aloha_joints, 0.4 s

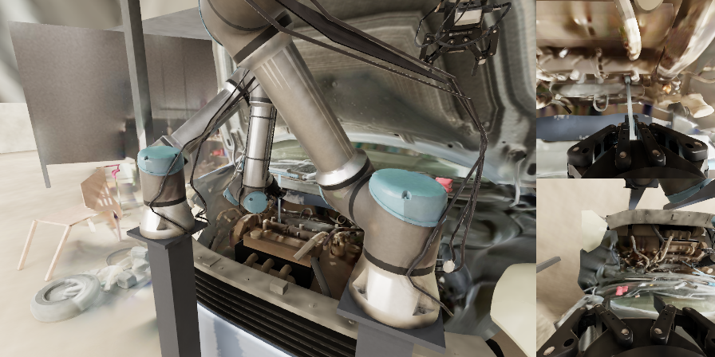R joints 45 -127 109 -94 -71 -41, 372 -362 427, 48 -1 -88, 0 100 -1, 88. L joints 56 -39 138 -233 -65 -24, 562 216 -55, 76 0 -64, 0 100 0, 11. Camera -471 -297 346, 84 47 -26, 49 -87 0
[0.977, -0.681, 2.401, -4.071, -1.129, -0.411, 0.13, 0.791, -2.208, 1.908, -1.644, -1.238, -0.723, 1.00]

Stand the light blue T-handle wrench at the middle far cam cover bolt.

[0.976, -0.677, 2.400, -4.074, -1.126, -0.409, 0.36, 0.791, -2.208, 1.908, -1.644, -1.238, -0.723, 1.00]
